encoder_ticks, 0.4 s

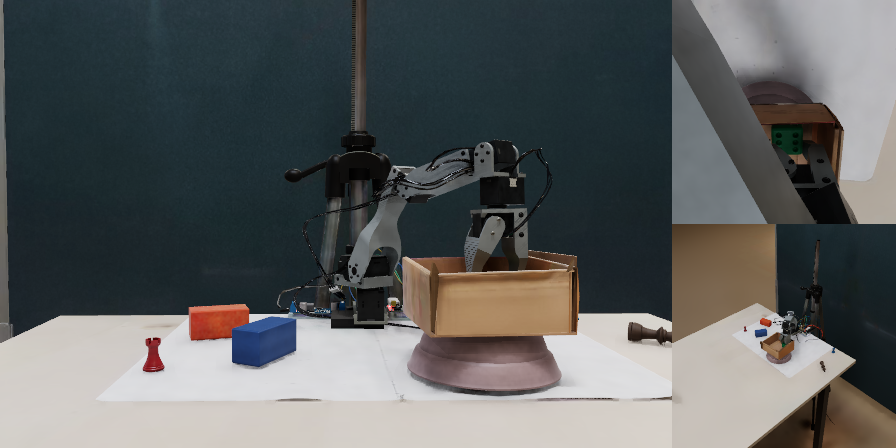R joints -37 33 -46 102 -211, 138 95 72, 3 3 -100, -10 100 3, 24. Camera 635 -29 141, -100 -1 -5, -1 100 0
1630,2419,1524,3204,-348,24

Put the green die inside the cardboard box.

1627,2420,1544,3198,-350,39
